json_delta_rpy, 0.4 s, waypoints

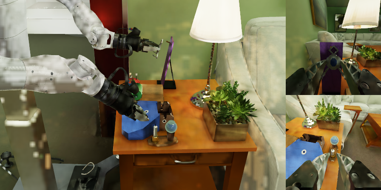R 508 -144 123, 71 20 -67, 27 -96 0, 28. L 559 354 219, 99 1 -15, 2 -100 1, 39. Camera 527 -976 681, -2 87 -49, 100 3 0

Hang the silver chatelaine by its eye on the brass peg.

{"right": {"position": {"x": 0.1, "y": 0.0, "z": 0.1}, "rotation": {"roll": 0.0, "pitch": 0.0, "yaw": -0.1}, "grip": 0.26}, "left": {"position": {"x": 16.9, "y": 11.2, "z": 2.7}, "rotation": {"roll": 0.3, "pitch": -8.7, "yaw": 0.0}, "grip": 0.26}}
